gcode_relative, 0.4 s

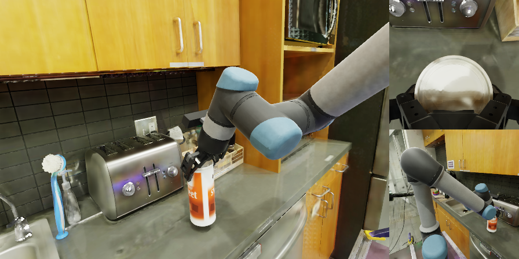R 515 69 175, 50 0 -86, 0 -100 0, 73. Camera 100 419 438, 74 -62 -25, -65 -75 -8

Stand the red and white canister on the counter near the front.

G91 G1 X-8.2 Y2.1 Z-17.5 A0.0 B0.0 C0.0 S33.4
